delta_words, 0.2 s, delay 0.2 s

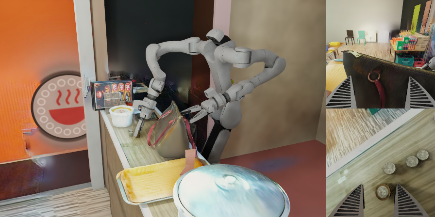R -165 810 1753, -37 90 -22, 17 29 94, 70. L 133 623 1568, -89 34 -31, -32 1 95, 119. Camera 840, 0 34 94, 100 0 0

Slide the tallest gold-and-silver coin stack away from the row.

R left 2 near 5 tipaway 0 close 1 L open 1
